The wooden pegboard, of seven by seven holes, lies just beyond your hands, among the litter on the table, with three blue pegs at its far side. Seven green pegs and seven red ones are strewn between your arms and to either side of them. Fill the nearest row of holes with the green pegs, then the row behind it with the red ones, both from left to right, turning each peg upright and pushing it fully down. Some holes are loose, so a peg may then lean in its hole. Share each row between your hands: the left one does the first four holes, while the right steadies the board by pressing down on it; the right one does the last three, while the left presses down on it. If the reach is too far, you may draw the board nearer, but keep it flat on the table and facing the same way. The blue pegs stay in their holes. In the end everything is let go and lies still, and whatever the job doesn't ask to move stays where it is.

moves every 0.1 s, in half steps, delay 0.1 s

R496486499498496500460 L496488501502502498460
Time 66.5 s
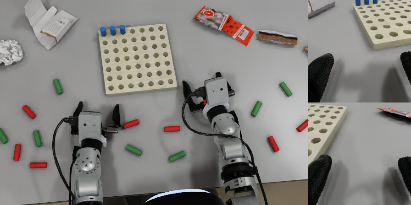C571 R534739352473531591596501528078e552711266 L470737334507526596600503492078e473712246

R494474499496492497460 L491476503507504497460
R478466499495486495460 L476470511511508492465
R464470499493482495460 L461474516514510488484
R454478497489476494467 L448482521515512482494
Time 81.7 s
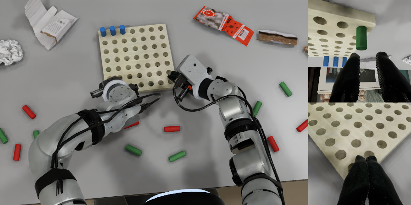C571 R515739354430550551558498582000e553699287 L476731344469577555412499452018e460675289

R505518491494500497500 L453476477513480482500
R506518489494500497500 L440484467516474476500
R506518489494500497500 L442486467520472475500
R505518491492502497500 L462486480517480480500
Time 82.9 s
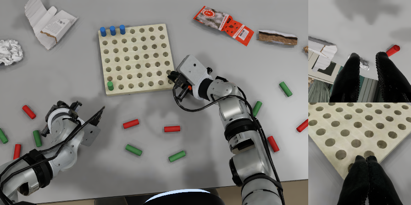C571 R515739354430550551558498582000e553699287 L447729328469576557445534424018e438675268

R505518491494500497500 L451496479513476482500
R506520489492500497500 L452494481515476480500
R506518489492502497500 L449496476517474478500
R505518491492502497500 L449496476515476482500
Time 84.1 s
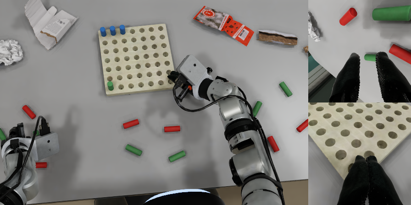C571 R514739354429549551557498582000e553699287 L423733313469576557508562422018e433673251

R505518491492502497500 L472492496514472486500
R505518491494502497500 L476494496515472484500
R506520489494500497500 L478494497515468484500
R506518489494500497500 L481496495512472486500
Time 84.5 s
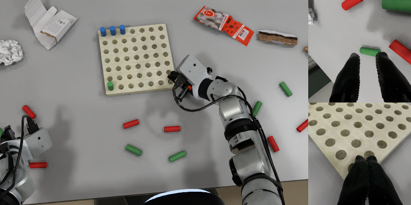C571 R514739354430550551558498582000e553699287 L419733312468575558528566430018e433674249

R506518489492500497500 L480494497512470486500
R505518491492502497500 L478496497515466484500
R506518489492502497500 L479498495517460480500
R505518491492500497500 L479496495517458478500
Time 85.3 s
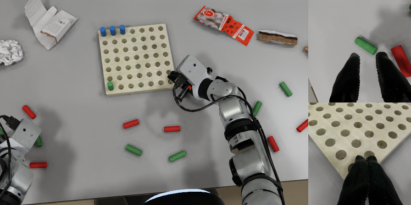C571 R514739354429549551558498582000e553699287 L415734311461574555568563463018e434681248

R506518489492500497500 L488490498553402429500
R506518489492500497500 L486482502557400428500
R507518491494502497500 L484482500557400428513
R505518491494502497500 L482484497557398428513
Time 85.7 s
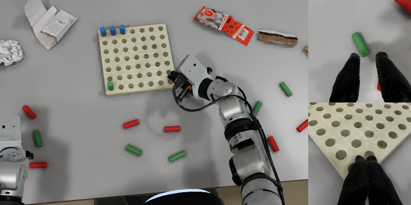C571 R514739354429550551558498582000e553699287 L415735310461574555592531523020e439691246

R508518489494502497500 L484486496537432453508
R506518489494500497500 L485488494517468480500
R506518489492500497500 L486486496504494499500
R506520489492500497500 L496494497
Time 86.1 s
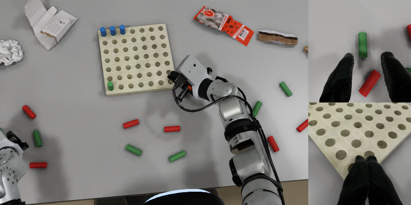C571 R514739354430549551558498582000e553699287 L414734310460573556581500559030e445698246

R506520489492500497500 L498494498
R505518491492500497500 L498496498
R505518491492500497500 L500496500
R508518489492502497500
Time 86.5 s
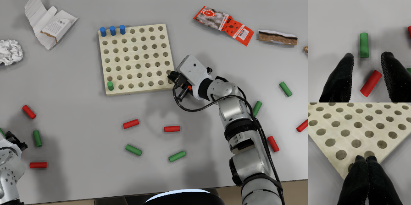C571 R514739354429549551558498582000e553699287 L413734310460573556581499559030e444698246

R508518489494502497500
R507518491494502497500
R505518491492500497500
R506520489492500497500
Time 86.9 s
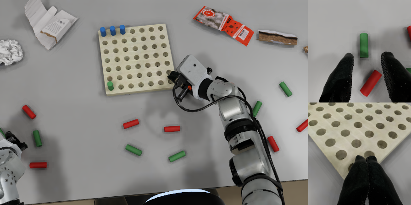C571 R514739354429549551558498582000e553699287 L413733310460572556581499559030e444698246

R506520489493500495500
R507518491494502497500
R507518491494502497500
R507518491494502497500 L495512503
R506518489492500497500 L491526509
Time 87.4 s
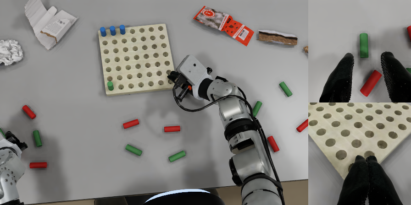C571 R514739354429549551558498582000e553699287 L413733310460572556581499559030e444698246

R506518489492500497500 L486538512
R506518489492502497500 L484542512
R507518491492502497500 L491538509
R507518491494502497500 L493536505
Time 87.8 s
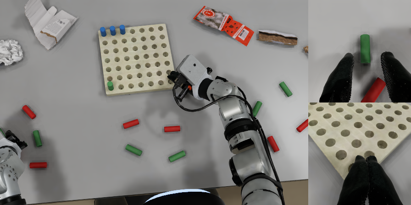C571 R514739354430550551558498582000e553699287 L411739312460572556581499559030e445698248

R506520489494500497500 L497526504
R506518489494500497500 L498520502
R506518489494500497500 L500512502498502502470
R506518489492500497500 L502510502500502502470
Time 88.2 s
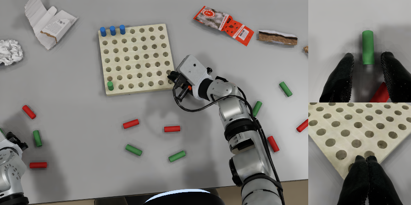C571 R514739354429549551558498582000e553699287 L411743312460572556581499559024e445699249

R507518491492502497500 L502510500498502502483
R507518491492502497500 L502508498498500502489
R507518491492500497500 L503508496496500499489
R506518489492500497500 L503506496496500499489
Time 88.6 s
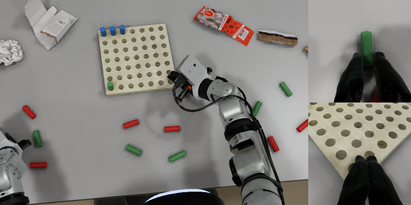C571 R514739354429549551558498582000e553699287 L410743313459572557581499559012e445699249

R506520489492500497500 L504492499
R507518491494502497500 L504478499
R507518491494502497500 L504454501
R507518491494502497500 L500432502
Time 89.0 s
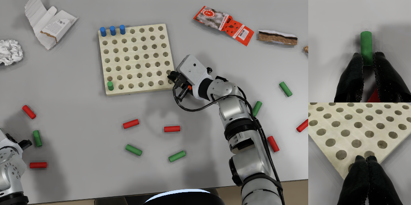C571 R514739354429550550557499582000e553699287 L411741312460573555581500558012e445698249

R506518489494500497500 L500448502
R506518489494500497500 L501472504
R506518489495502495500 L499490504
R508518489493502495500 L497492504
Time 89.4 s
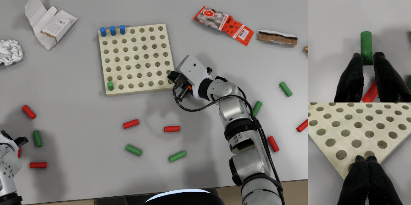C571 R514739354429549551558498582000e553699287 L411734312460573555581500558012e444697249

R507518491492502497500 L499492504
R507518491492500497500 L499492504
R507518491494500497500 L499494504
R507518491494500497500
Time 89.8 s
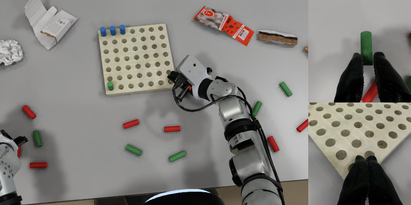C571 R514739354430550551558498582000e553699287 L411734312460573556581500558012e443697249

R507518491494500497500
R507518491492502497500
R507518491492502497500
R507518491492502497500
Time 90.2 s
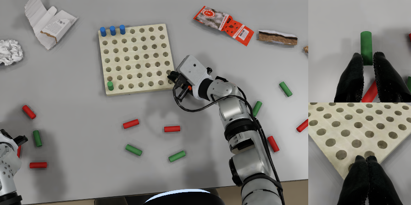C571 R514739354429549551557498582000e553699287 L411733312460573556581500558012e443697249

R508518489492502497500
R506518489492502497500
R507518491494502497500 L500500500482534526490
R507518491494500497500 L500500500462568551490
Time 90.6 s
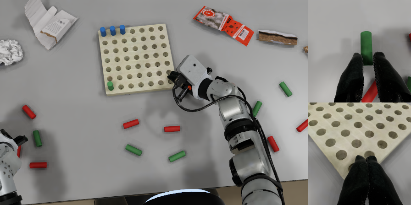C571 R514739354430550551558498582000e553699287 L411733312460573556582501557012e443696249

R507518491494500497500 L498504498447592573490
R507518491492500497500 L507516497440596574490
R507518491492502497500 L507514497442596576490
R507518491492502497500 L505514495442598576490
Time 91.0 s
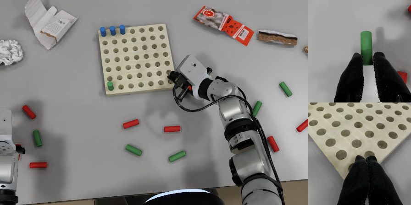C571 R514739354429549551557498582000e553699287 L411732313460572556589545505012e437686249

R507518491494502497500 L505514493440598576490
R506518489494502497500 L503514492440598576490
R506518489492502497500 L515512492453576560490
R506518489492500497500 L526508492464556541490
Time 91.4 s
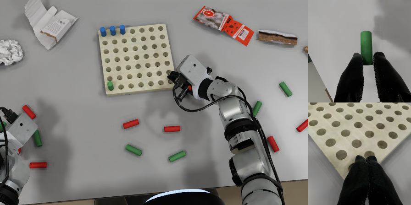C571 R514739354429549551558498582000e553699287 L412732314460573556548568445012e434678251

R507518491492500497500 L549500495472540528490
R507518491492500497500 L561488501476536527490
R507518491494502497500 L572488505480534525490
R507518491494502497500 L574488505482532524490
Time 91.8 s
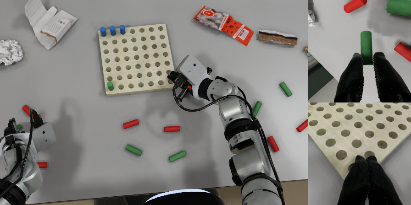C571 R514739354429549551557499582000e553699287 L422731314463576554518563424012e433675253

R507518491494502497500 L558492503485524520490
R506518489492500497500 L560492507487522518490
R508518489492500497500 L563492511485524520490
R507518491494502497500 L563492513487522518490
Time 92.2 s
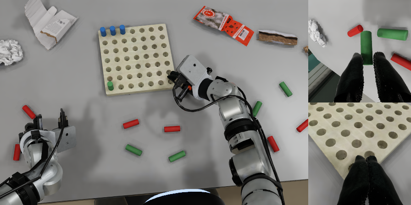C571 R514739354429549551558498582000e553699287 L434729316464577553499557418012e435675259

R507518491494502497500 L560494515487522518490
R507518491494502497500 L564496518487522518490
R506518489492500497500 L567494522489524519490
R506518489492500497500 L565494526489522519490
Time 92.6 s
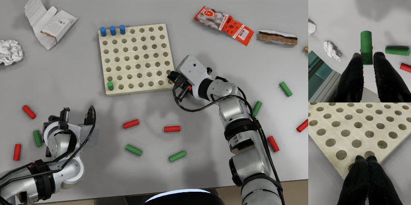C571 R514739354429549551558498582000e553699287 L447727320465578553482549415012e439675269

R508518489492502497500 L562494531489522519490
R507518491494502497500 L563492538489522519490
R507518491494502497500 L537494526492514515490
R507518491494500497500 L538494530492516515490
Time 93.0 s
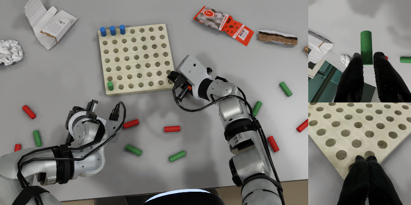C571 R514739353430549551558498582000e553699287 L460726325466579552466541415012e446674279

R507518491492500497500 L545492539491520517490
R507518491492500497500 L556492547491522517490
R507518491493502495500 L552494548489524521490
R507518491495502495500 L551494552487528522490
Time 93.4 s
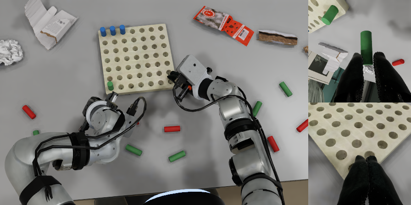C571 R514739354429549550557499582000e553699287 L469725330466579552452533419012e453673285

R507518491494502497500 L549494554484534526490
R508518489494500497500 L541496551484534526490
R508518489494500497500 L532498545486536526490
R507518491494502497500 L528500541486536526490
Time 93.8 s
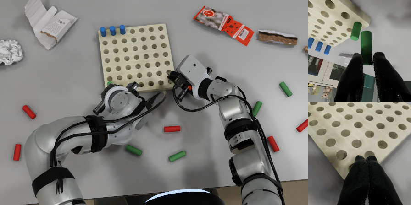C571 R514739354429549551557498582000e553699287 L478725338466579551433517428012e461670290

R507518491492502497500 L521502537486536526490
R507518491494502497500 L519502535486536526490
R508520489492502497500 L507498523491522517490
R507518491492502497500 L503502519496516514490
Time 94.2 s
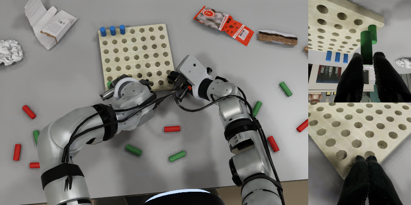C571 R514739354429549551557498582000e553699287 L483727343467580551417501444012e466669292

R506518489492500497500 L504504517498514512490
R508518489492500497500 L501502518501510510490
R507518491494502497500 L498502514501506506490
R507518491494502497500 L496502514
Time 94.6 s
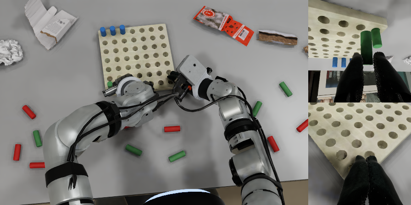C571 R514739354429549551558498582000e553699287 L483729344467580550413495451012e468669293

R507518491494502497500 L498504512
R506518489492500497500 L499504510505500505490
R506518489492500497500 L499504510505500505490
R508518489492502497500 L496502512506498503490
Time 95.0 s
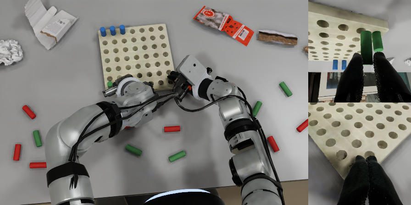C571 R514739354429549551558498582000e553699287 L484731344467580550413494451012e469670293

R507518491492502497500 L496500512506498503490
R507518491494502497500 L496496512506500503490
R507518491494500497500 L498494512
R507518491494500497500 L496492512
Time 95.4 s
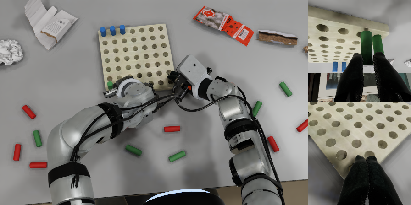C571 R514739353430550551558498582000e553699287 L484732344467580550413494451012e470672293

R508518489492500497500 L497492510
R507518491492502497500 L497494510
R507518491492502497500 L497494510
R507518491492502497500 L497494508
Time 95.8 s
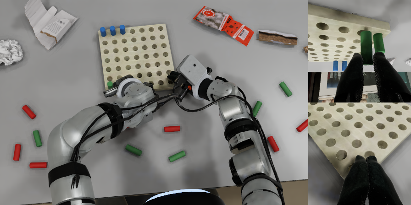C571 R514739354429549551557498582000e553699287 L483731345466579551413494451012e470672293

R508518489493502495500 L500498502
R508518489493502495500 L502498500
R507518491494500497500
R507518491494500497500
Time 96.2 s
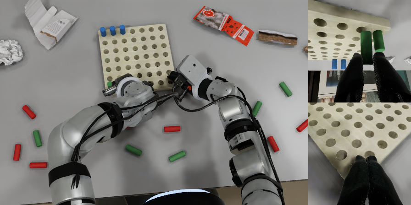C571 R514739353430550551558498581000e553699287 L483731345466579552413494451012e470672293

R507518491494500497500
R507518491492502497500
R507518491492502497500
R507518491492502497500
R507518491492502497500 L500504502
R507518491492502497500 L499510504
R507518491492502497500 L499512504
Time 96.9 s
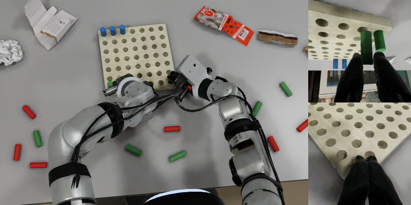C571 R514739353429549551557498582000e553699287 L483731345466578552413495451012e470672293

R507518491492502497500 L496514501
R507518491492502497500 L496512499
R507518491492502497500 L496512499
R508518489492500497500 L498510500
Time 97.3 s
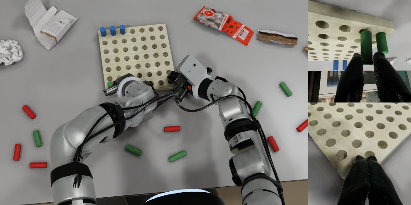C571 R514739353429549551557498582000e553699287 L483732346466578552413495451012e471673293

R508518489492502497500 L496510499
R508520489493502495500 L496510499
R507518491494502497500 L496512501
R507518491494500497500 L498514500506498501490
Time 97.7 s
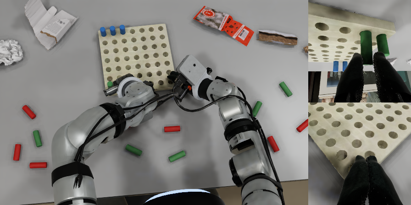C571 R514739353430550551558499582000e553699287 L483733346466578552413495451012e471674293

R507518491494500497500 L498514498514498504490
R507518491492500497500 L499518494521500505490
R507518491492502497500 L501516494525502506490
R507518491492502497500 L499510496518502505490
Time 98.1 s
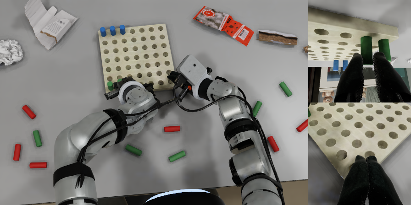C571 R514739353429549550557498582000e553699287 L483735346465573559413498451012e472676292

R507518491494502497500 L500504498508500503490
R508518489494502497500 L500504498
R508518489494502497500 L499506496
R506518489492500497500 L499504496
